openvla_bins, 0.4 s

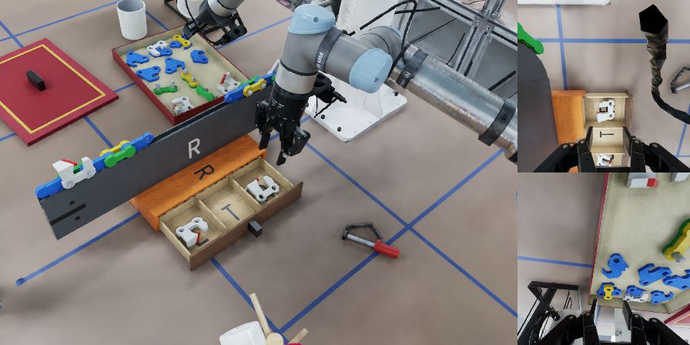R -187 -408 1448, -50 19 84, -68 52 -52, 48. L 30 -43 1079, -22 74 63, 66 59 -47, 55. Camera 904, 7 -66 -75

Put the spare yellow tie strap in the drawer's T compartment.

126 128 132 128 128 128 99 128 128 128 128 128 128 161
